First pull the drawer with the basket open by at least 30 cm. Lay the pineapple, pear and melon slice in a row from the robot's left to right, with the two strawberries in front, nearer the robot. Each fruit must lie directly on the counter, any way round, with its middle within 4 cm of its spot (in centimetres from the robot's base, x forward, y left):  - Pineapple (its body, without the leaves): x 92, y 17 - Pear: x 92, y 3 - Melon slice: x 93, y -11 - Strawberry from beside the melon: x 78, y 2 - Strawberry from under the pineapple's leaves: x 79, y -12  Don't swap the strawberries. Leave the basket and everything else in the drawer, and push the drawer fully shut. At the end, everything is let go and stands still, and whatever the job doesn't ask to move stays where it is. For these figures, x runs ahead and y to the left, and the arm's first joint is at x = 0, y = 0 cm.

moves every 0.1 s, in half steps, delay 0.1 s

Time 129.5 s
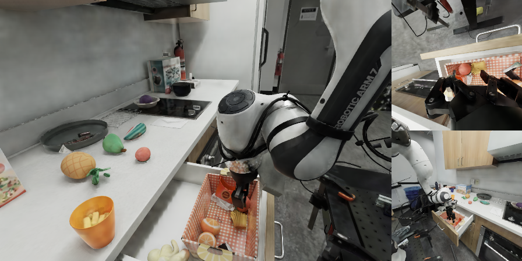C526 R535607359519594528454534418074e587453313

R465500526505508504500
R466500525505508504500
R469500522503506503500
R478502517
R487502510
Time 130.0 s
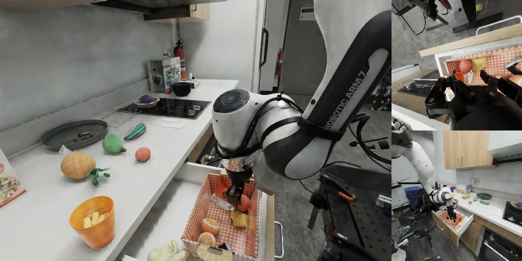C526 R530607362518594529450534420074e586454313

R497500503
hold
R504496495
R504496495
R503496497
R503496497
R503496497
R503496497
R503496497
R503496497
R503496497
R503496497
R503496497
R505496498
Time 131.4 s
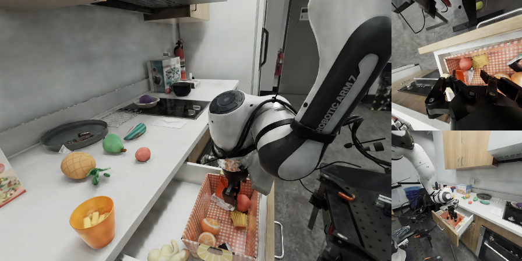C526 R530607362518594529450534420074e585455313

R505496498
R505498498
hold
hold
hold
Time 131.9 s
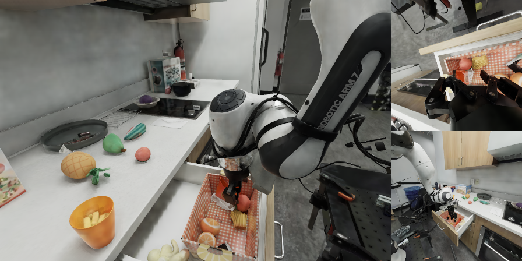C526 R530607362518594528450534420074e585455313

hold
hold
R498518504500500500483
R498538506500500500483
R499554508502500501486
R498566514
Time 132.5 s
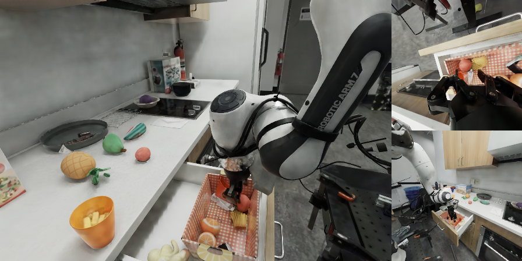C526 R531608361519594527450533420057e584456313

R496572520
R495572522
R491558522
R487552521
R483544519
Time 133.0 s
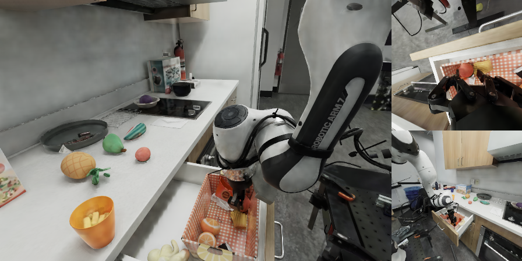C526 R534617363520594528450534420057e579460313

R484542517
R484540517
R485538515
R490532513
R494528508
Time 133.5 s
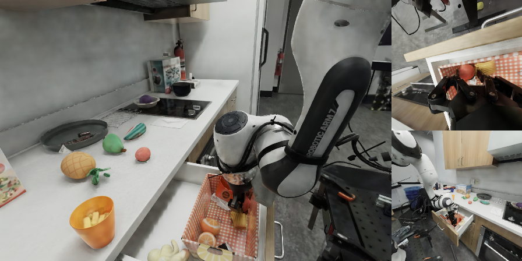C526 R534620364520594528450534420057e576462313

R495524507
R495522507
R493520506
R493520506
R493518506
R493518506
R495518507
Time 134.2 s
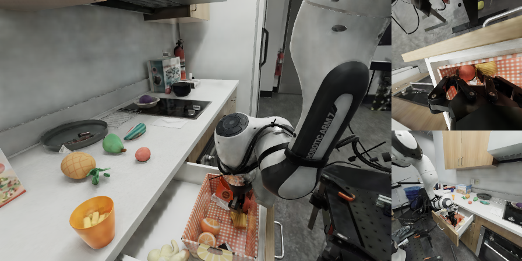C526 R534621364519594528450534420057e575463313

R498514506
R497508503
R498506504
R498506504
R498506504500500500460
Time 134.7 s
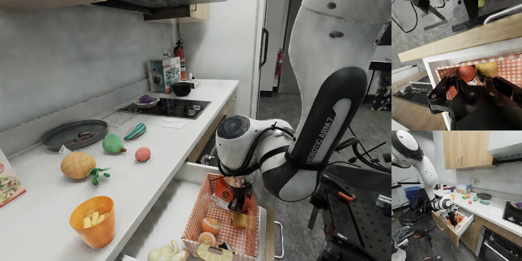C526 R534622365518594529450534420056e574464313

R498506504500500500460
R499506502501500498460
R497502501501500498460
R494498499500500500460
R496498498500500500460
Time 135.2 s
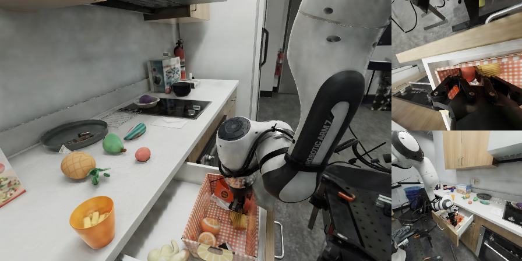C526 R534623365518594529450534420042e574465313

R496498498500500500460
R496498498
R496498498
R496498498
R496498498
R496498498
R496498498
R496498498
R496498498
R496498498
R496498498
R496498498
R496498498
R488454486
R479410472
R473368462
R472334453
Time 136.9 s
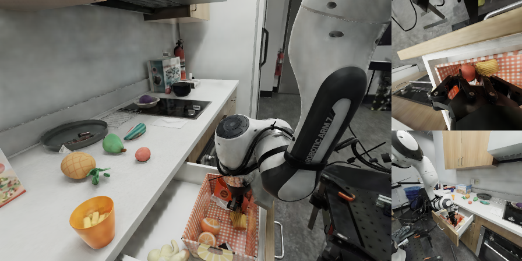C526 R531618364517594529451534420042e577462313

R487362460
R482362481
R475366507500504500490
R458370543500502504490
R441374568499502506490
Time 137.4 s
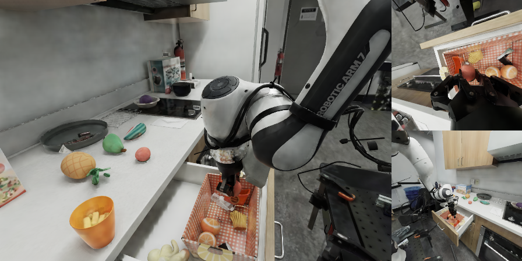C526 R522596361514595528450531420041e589452313

R444394576499500506490
R448412576
R453428569499500502490
R470448544
R467454542498500499490
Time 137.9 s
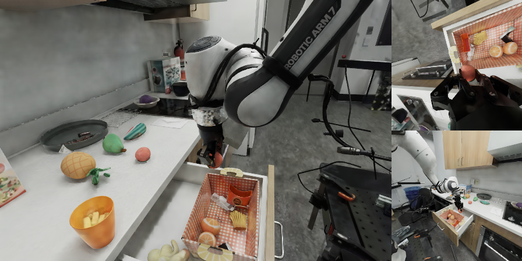C526 R510581375508596528448528419041e592450318

R463456547496500498490
R452454556497498501490
R463462547
R460466548498500499490
R455468550496500498490
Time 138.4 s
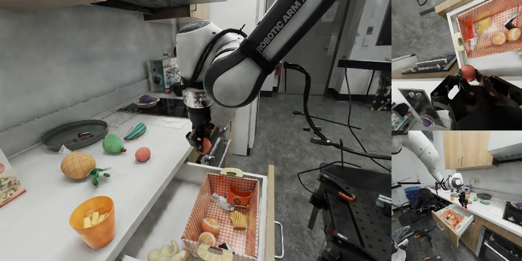C526 R502575384504596527447525419041e590451320

R445466557496500500490
R458470547
R455474550498500499490
R449476552498500499490
R440476559497498501490
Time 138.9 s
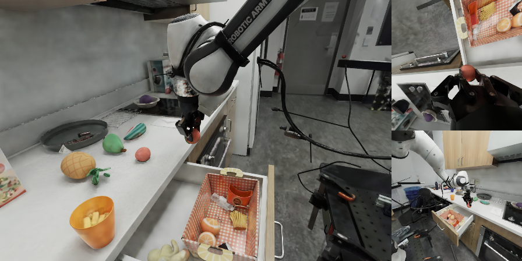C526 R493571394500597526446522419041e585455324

R454480548
R452484551497500501490
R447488553497500501490
R437488560497500503490
R450488546
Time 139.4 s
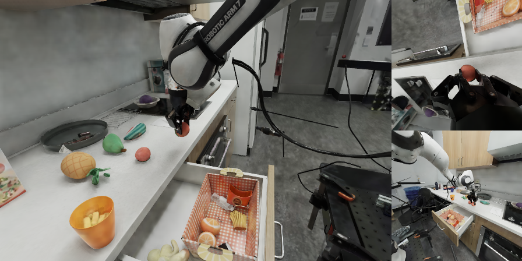C526 R484570405496597525445519418041e578462328

R448500550
R446510551496498498490
R444514550
R447524549
R451530544
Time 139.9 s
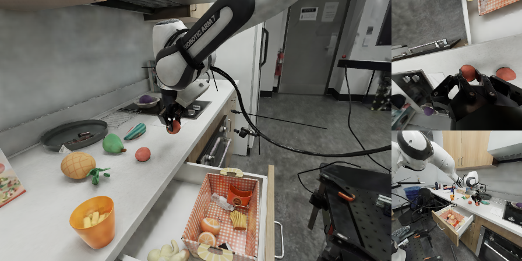C526 R475574415494597524445517418041e571471334

R455530535
R465516522
R471510516
R476504511
R479500508
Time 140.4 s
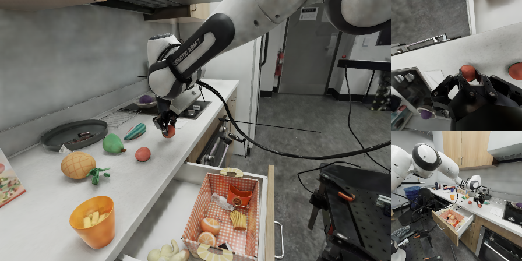C526 R470581421494597524445517418041e566480339

R482500507
R485498505
R487498505
R488496503
R488496503
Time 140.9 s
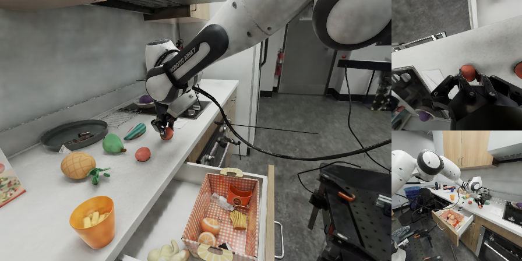C526 R467584424494597524445517418041e564485341

R489494500
R493490497
R496490494
R497490492
R498490490
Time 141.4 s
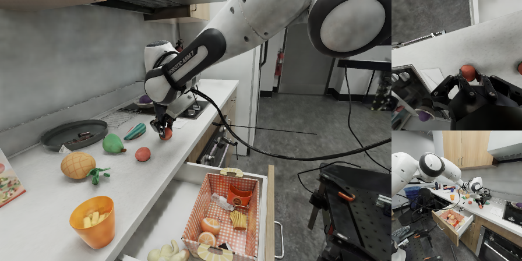C526 R466585425494597525445517418041e564487342

R499490491
R499490491
R500492496
R499492497
R500494500
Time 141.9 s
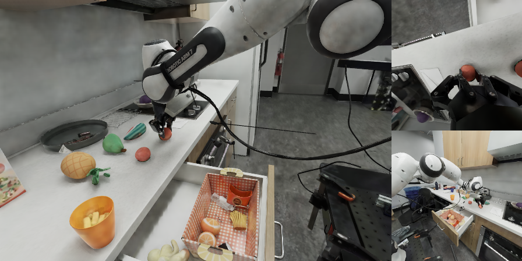C526 R466584423495597523446517418041e564487342

R501496503
hold
hold
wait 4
R500498500502500501520
R500498500502500501520
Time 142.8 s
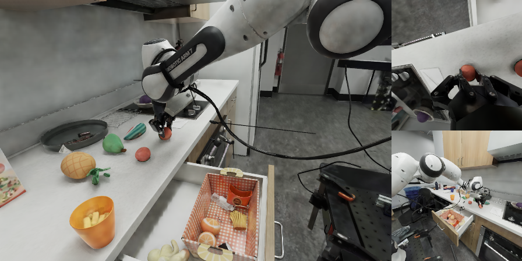C526 R466584423495597523446517418041e564487342

R500498500502500501520
R500498500502500501513
hold
hold
hold
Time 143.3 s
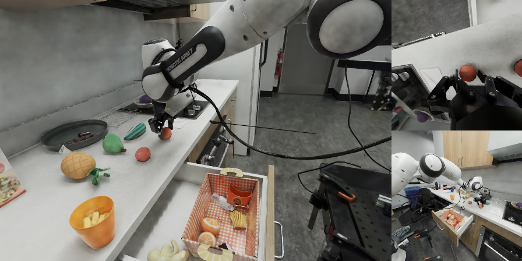C526 R466584424495597523446517418061e564487342

hold
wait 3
R504500500
R515454495
R526408489
R544398469498500499500
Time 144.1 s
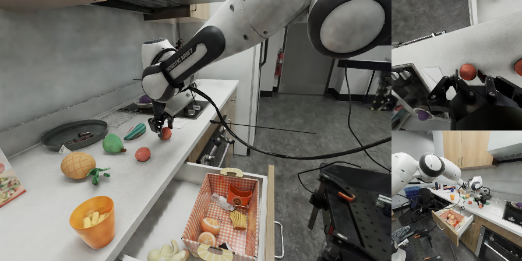C526 R466580424494597525446518418061e565484341

R564408447
R581432428491498496500
R589466418491496496500
R591490415493496497500
R590504417494494498500
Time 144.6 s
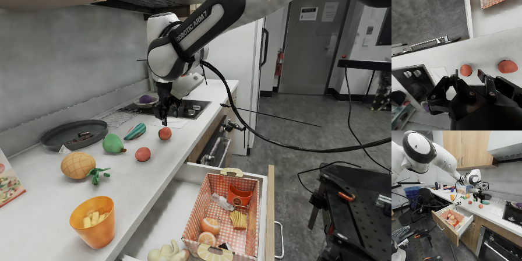C526 R475568415494597523446516417061e572470335

R572506433496496498500
R569504434496496498500
R569500434
R573500431496498500500
R561496443
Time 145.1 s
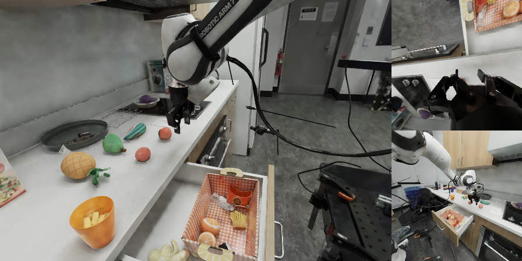C526 R487571403495598520450515415061e581459329

R562494442
R564492440498500504500
R569494434497500503500
R556492445
R557492444
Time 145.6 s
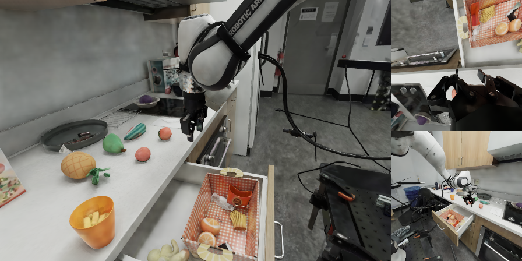C526 R499573391495598517452513413061e590452326

R558492444498502504500
R563494438
R550490449
R552490448498502504500
R555488447497502503500
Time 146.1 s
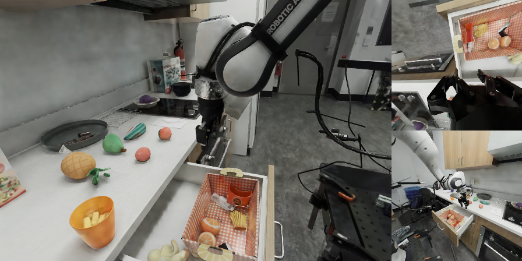C526 R510575379496599516454512412061e601446325

R562490442
R547488455
R549488451498502506500
R550488449
R558490444498502506500
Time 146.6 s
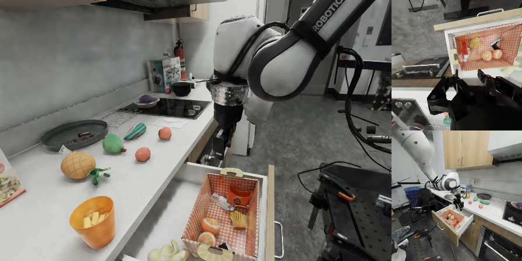C526 R520577370496599514456511411061e610442325

R545488456
R546486454498502506500
R548486453498504506500
R554488445498504504500
R540486456498504506500
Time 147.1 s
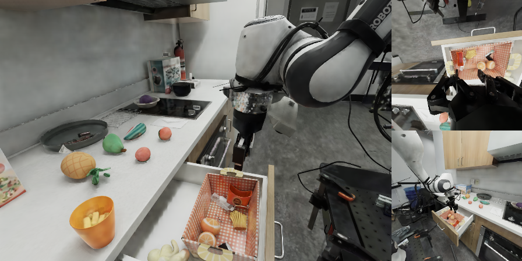C526 R531579359496599512458510410061e621440327

R542486453498504506500
R544488453498504506500
R551490448498504506500
R539488460499504506500
R539490460499504506500
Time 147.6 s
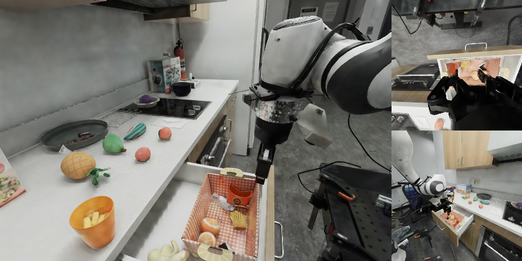C526 R542580347496599509460507409061e631439328

R542494462500504504500
R548498458500504504500
R536496472500506504500
R533506473499506506500
R533518473499506506500
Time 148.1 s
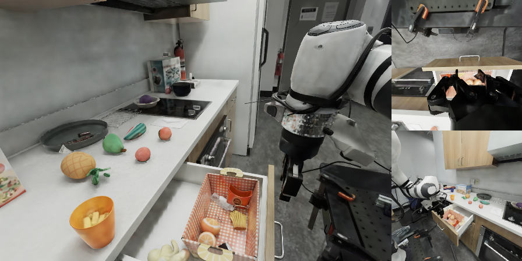C526 R552583336496600507462505408061e639439329

R539530469500504504500
R528524481501506503500
R518536488501506503500
R510550498501504503500
R509570499501504503500
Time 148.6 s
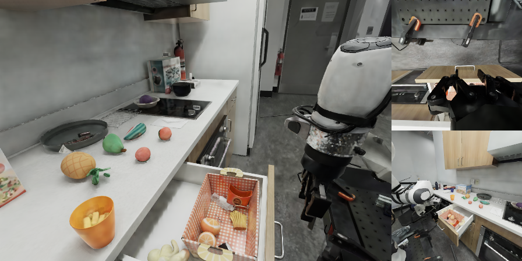C526 R559590328494600504463502407061e637439328

R510566507
R516584509501504494500
R518598510499504491500
R517610512499504493500
R509594515501504494500
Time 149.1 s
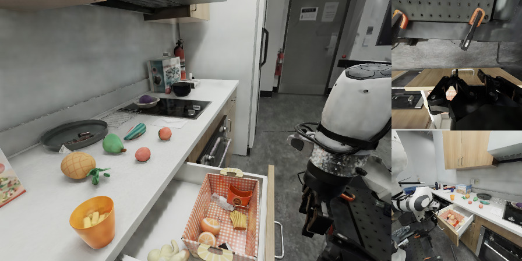C526 R561602325493600502465499406061e619441324

R498598519502504494500
R484600523502504496500
R470608529503502497500
R467592527
R441576536504504500500e373584476
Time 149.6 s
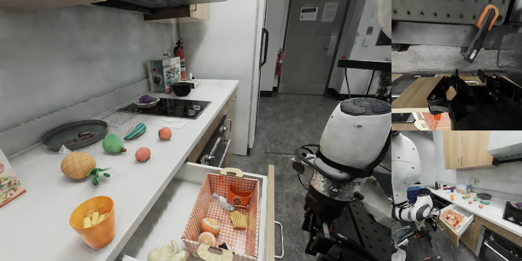C526 R564616325494600500467498406061e594449320

R414558544507506505500e403570487
R397544552507506509500
R386532558509504510500
R384526557509504510500
R387520556507506509500
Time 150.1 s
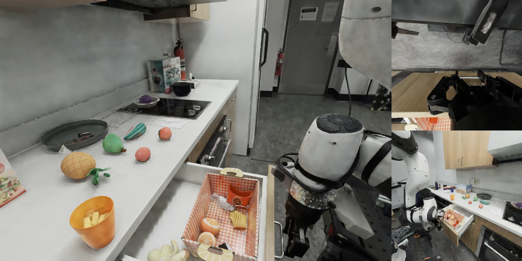C526 R554622329491600502466499406061e582457318

R369514562507504514500
R360512564507504514500
R359510566507504514500
R359510566507504514500
R359510566508504512500
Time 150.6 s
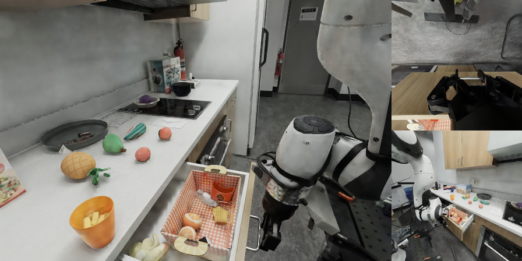C526 R538622335484599504466498406061e578461321

R364510564508504512500
R366510565509506510500
R366510565509506510500
R369510564509506510500
R366510565508506512500
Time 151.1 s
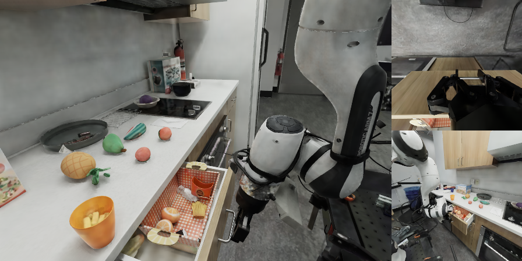C526 R520623342477597506466498406061e574465324

R365510567508506512500
R368510565508506512500
R365508567508506512500
R365508567508506512500
R367508567508506512500
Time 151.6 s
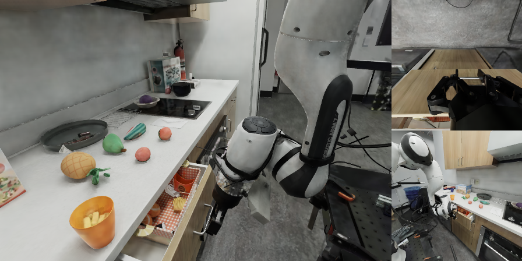C526 R503623348471595509467499406061e571470328

R367508567506506511500
R372508565507506509500
R387508561505506509500
R400508557504504506500
R413508552505504504500
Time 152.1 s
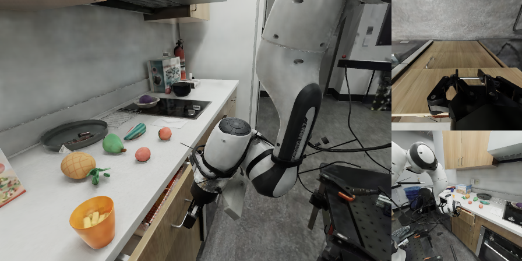C526 R488623353466593511466498406061e568475332

R423508548
R439506541
R444506539
R449506537
R449506537
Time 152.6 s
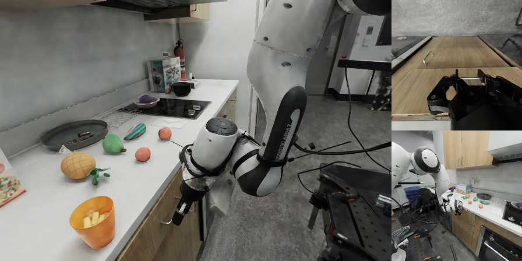C526 R481623356465593512465499406061e566478335

R449506537
R449504539
R449504539
R451504538
R456504536
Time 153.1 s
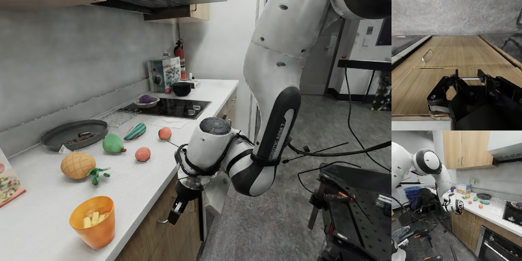C526 R478623357465593512466499406061e566479337

R464504534
R467504532
R467502532
R468500530
R468494525
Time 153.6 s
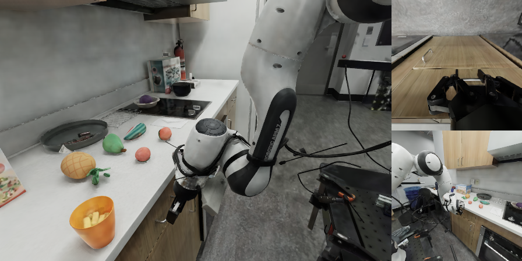C526 R478626359467594512465500406061e566480339

R468488519
R468482515
R469478513
R469476511501502507500
R469476511501502507500
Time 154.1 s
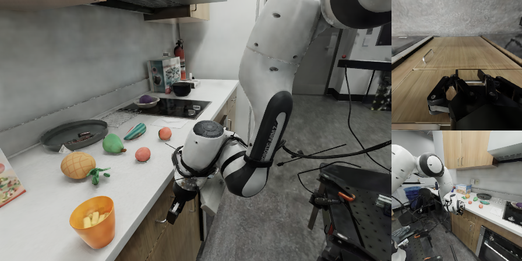C526 R477627360468594512465500406061e566481339

R495464502501502507500
R521452492501502507500
R542442483501502507500
R550438480
R564438473
R571446467
R576454465
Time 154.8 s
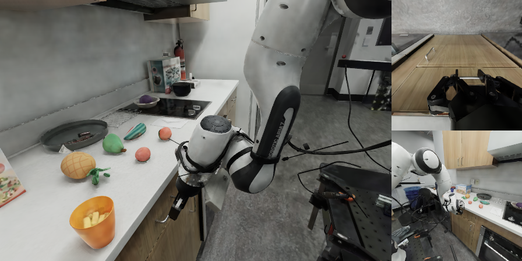C526 R480621360464592514466501406061e567477336

R576462465
R571468467
R563470468
R558472470
R554474471
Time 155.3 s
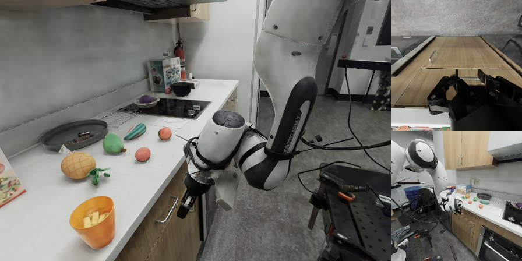C526 R486618357465592514466501406061e569472331

R553474473
R552474474
R548476475
R542478477
R537480479
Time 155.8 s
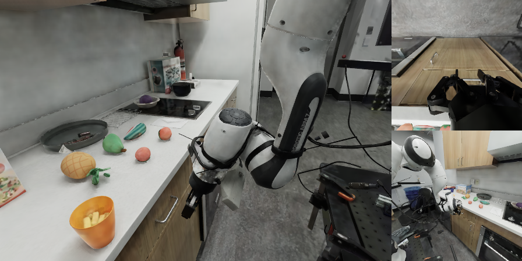C526 R490616356465593514466502406061e571470329

R535482480
R533484479
R532488481
R528494486
R521498492
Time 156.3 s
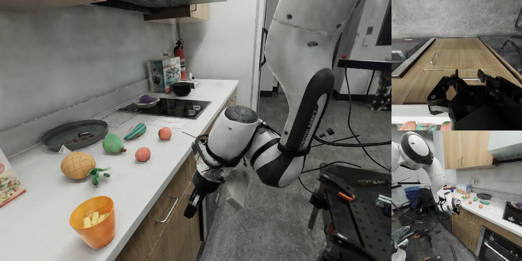C526 R492614354464592514464500407061e572468328

R512502498
R504504502
R497504503
R495504502
R493504501
